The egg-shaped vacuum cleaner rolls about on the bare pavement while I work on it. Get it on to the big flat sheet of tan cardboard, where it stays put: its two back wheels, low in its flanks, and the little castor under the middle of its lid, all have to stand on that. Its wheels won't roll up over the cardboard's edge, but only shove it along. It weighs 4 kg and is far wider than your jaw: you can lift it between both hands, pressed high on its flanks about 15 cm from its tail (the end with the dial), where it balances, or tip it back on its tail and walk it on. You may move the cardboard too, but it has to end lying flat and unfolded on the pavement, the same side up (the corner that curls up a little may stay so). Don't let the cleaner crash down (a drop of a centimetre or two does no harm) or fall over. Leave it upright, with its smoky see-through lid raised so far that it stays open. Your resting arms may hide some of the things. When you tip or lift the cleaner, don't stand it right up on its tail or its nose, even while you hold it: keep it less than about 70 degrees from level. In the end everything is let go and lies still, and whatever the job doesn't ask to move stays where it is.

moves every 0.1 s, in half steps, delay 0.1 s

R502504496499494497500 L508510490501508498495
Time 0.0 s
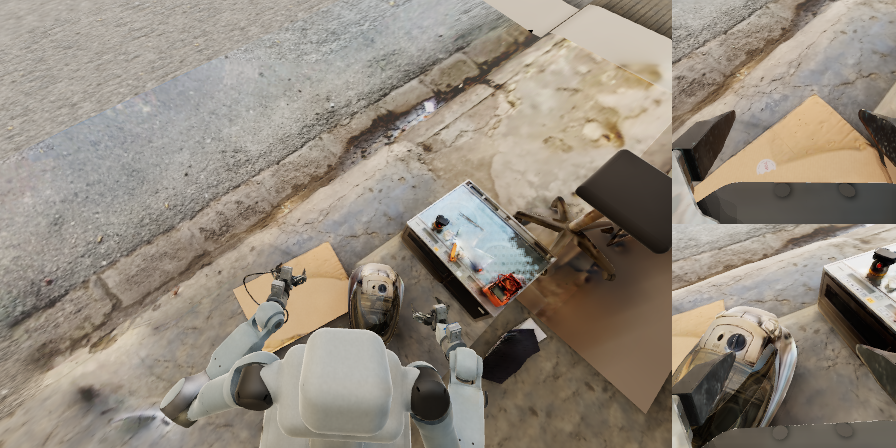C564 R586801313480557579597501523102e583754165 L453803350514558580598503481102e381764222

R505508496501486494500 L516520484502516496495
R512516491500478488500 L522538469502524496486e445414504
R514524487499472486500e561462509 L529548459503532495489e443404508
R517524486500470484493e564462512 L532560451501536494482
R518528485500470484493 L529562452501534494488
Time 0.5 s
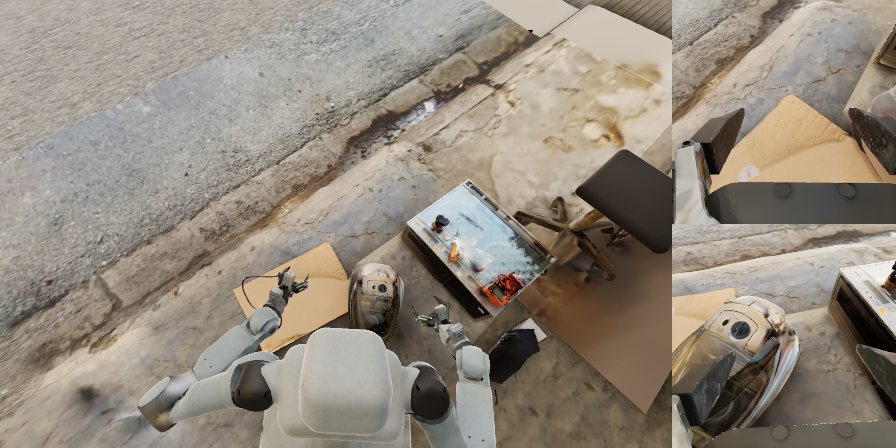C564 R586803312471558576591493540101e591749166 L460808344534553578592498461087e372751223

R518526485500470484491 L525558454501534494482
R518524485499470486495 L528558454501536494488
R517524486499470486495 L526558457503534495483
R518524487500470484500 L528558458503534495488
R517524486500470484495 L529554459503534495483
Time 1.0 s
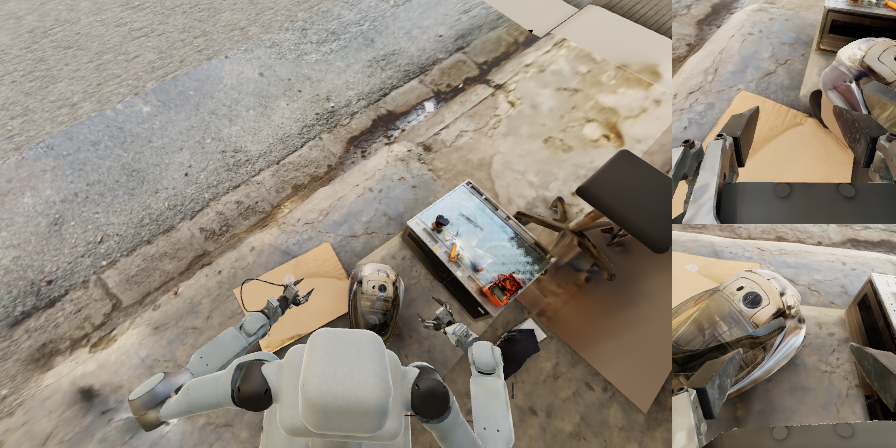C564 R589809308459563566574482564091e604743172 L470821332561547564574494433062e369744225

R517522486500470484500 L530554462504534493488
R516522488500470484494 L532552463504534493483
R516522488502470485500 L529552464504534493488
R514522487501470487495 L531550465505534491483
R514524487499470486500 L530552466504534493488
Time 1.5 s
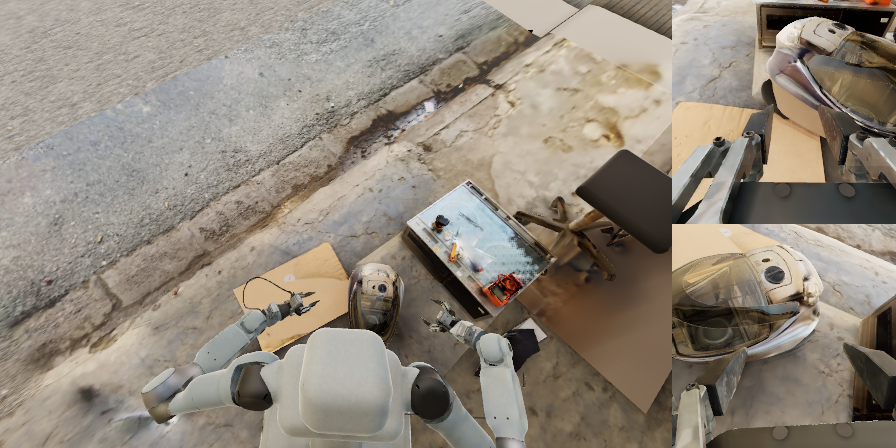C564 R591814305451568554550472582084e614740179 L480833321582540542548493413038e373753228

R515522490500468484495 L533552466504534493484
R515522490502468485500 L534550468505534491489
R513522489502470485495 L536550467504534493485
R514522487499470486500 L535550469504534493490
R511520488499470486500 L538546468505534491490
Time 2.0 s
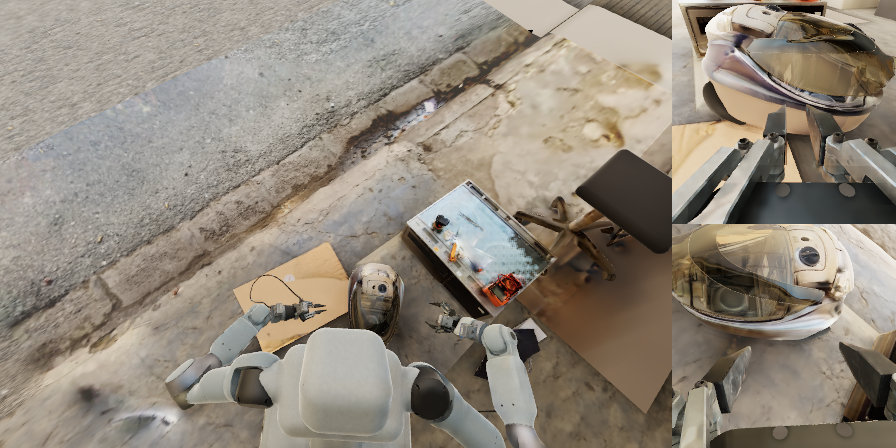C564 R594819301447575540521467592078e622736187 L489844310594532514517494402015e381768235

R514520492502470485500 L538550468504534493494
R510518490501470487500 L540544474504532493490
R509514491500476488500 L536536484503526495494
R507512495500480491500 L530528487502520496500
R504506497500490496500 L515516494501510498500
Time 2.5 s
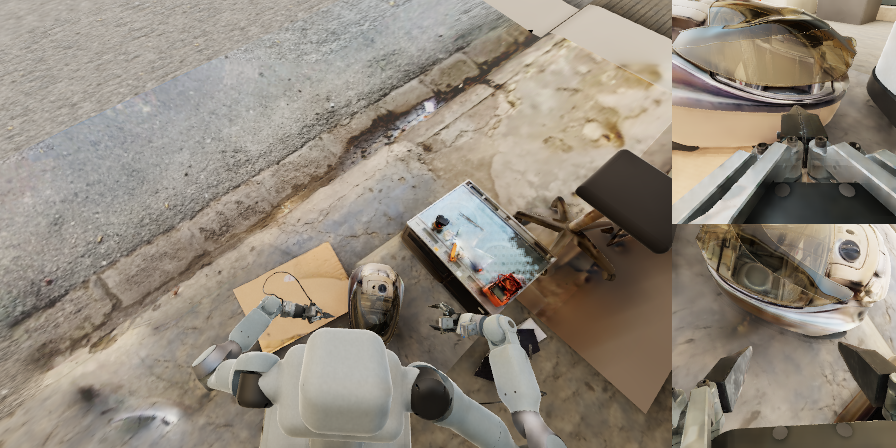C564 R597824299448581527494465594077e628733194 L499854301596526488488497401000e393781246

R505504498500492496500 L514512496501510498500
R506506497500490496500 L516512493504512497500
R505506498500490496500 L521510495504510497500
R504506497500492496500 L515510494501508498500
R503504499500494496500 L514508496501508498500
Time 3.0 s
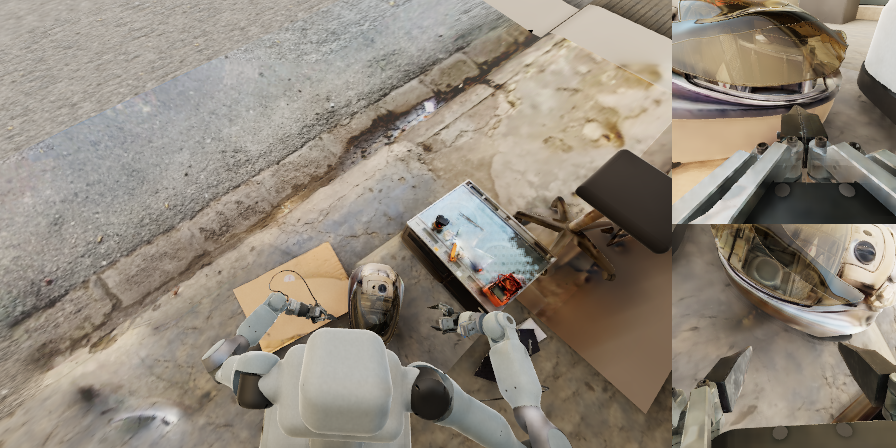C564 R598825298449583523485465593077e630732197 L503857299595524480479499402000e398784251

R503502499500494496500 L513508498501508498500
R500502500501494498500 L511506497501506498500
R500502500501494498500 L511506497501506498500
R503502499499494497500 L509506496501506498500
L507504499
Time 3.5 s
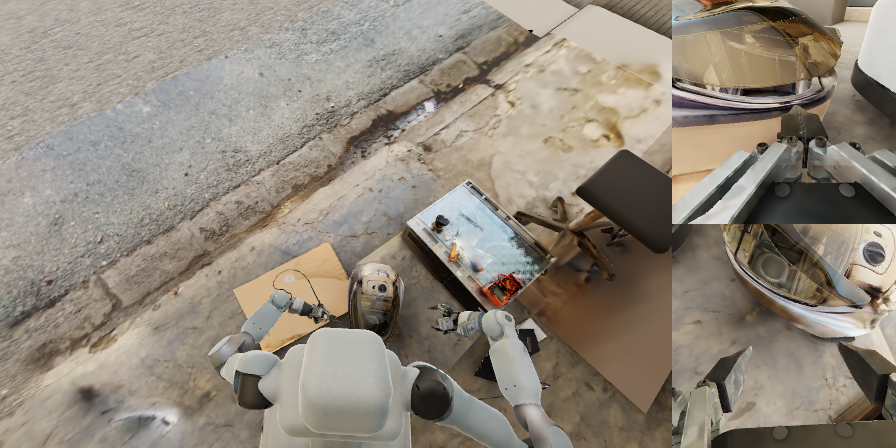C564 R598826297450584520480466592077e631732198 L506859298594523474474500404000e402786254

hold
hold
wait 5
L513502498
L523504495
L539504492
